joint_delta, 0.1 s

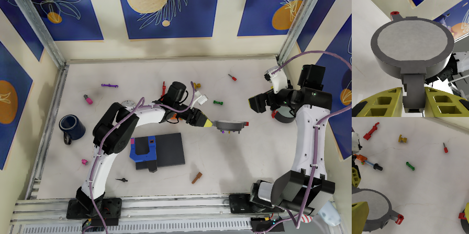R joints -19 72 76 -58 -34 -37, 320 -319 278, 64 36 -68, 49 -87 -1, 93. L joints -40 129 85 13 73 -24, 286 -146 132, -43 -89 -16, -57 12 81, 18. Camera -175 -7 977, 51 0 -86, -3 -100 -1

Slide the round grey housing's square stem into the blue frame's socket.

L528443453574493321483
